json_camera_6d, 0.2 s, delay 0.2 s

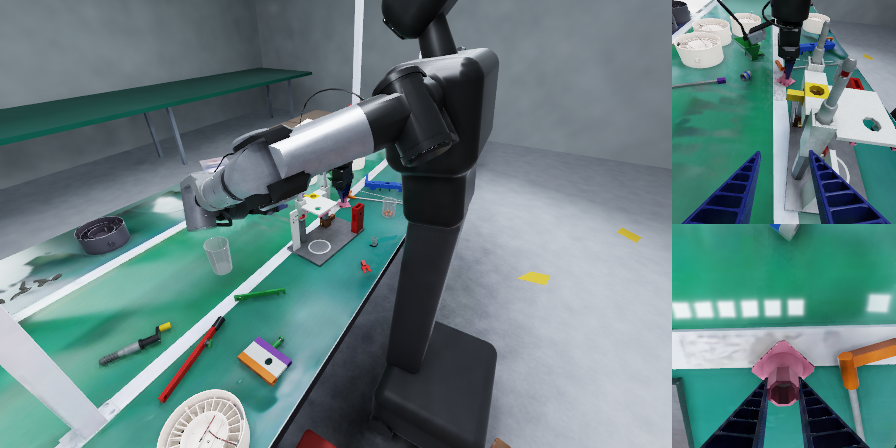R 35 -103 1252, 0 83 56, 50 -48 72, 27. L -176 -63 937, 54 -10 84, 84 19 -51, 46. Camera 644, 0 -83 -56
{"right": {"position": [0.035, -0.103, 1.252], "rotation": [-0.868, -0.282, 0.409, 0.497, -0.484, 0.720], "gripper": 0.027}, "left": {"position": [-0.176, -0.063, 0.937], "rotation": [0.108, -0.977, -0.185, 0.837, 0.190, -0.513], "gripper": 0.046}}

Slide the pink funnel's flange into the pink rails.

{"right": {"position": [0.024, -0.131, 1.249], "rotation": [-0.874, -0.330, 0.357, 0.484, -0.518, 0.705], "gripper": 0.000}, "left": {"position": [-0.174, -0.108, 0.946], "rotation": [-0.087, -0.970, -0.227, 0.853, 0.045, -0.520], "gripper": 0.039}}
